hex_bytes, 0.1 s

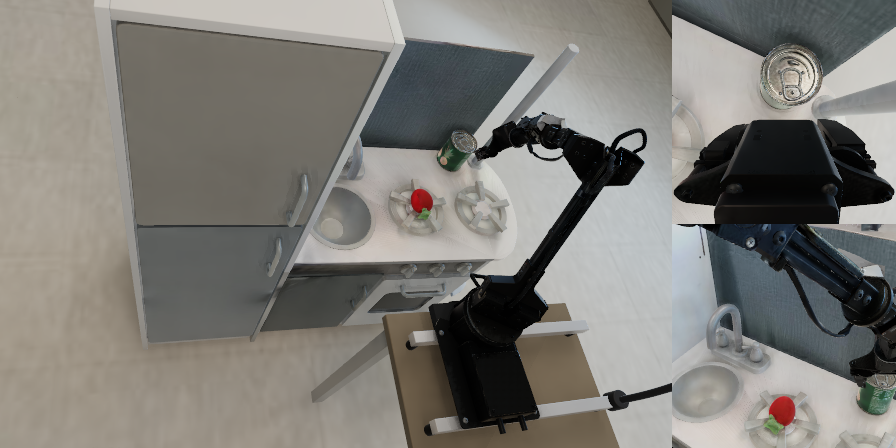R 572 758 694, -7 92 37, 84 -15 52, 53. Camera 898, 24 83 50, 96 -28 0

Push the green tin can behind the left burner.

7FA83B84C7A590F6EB000
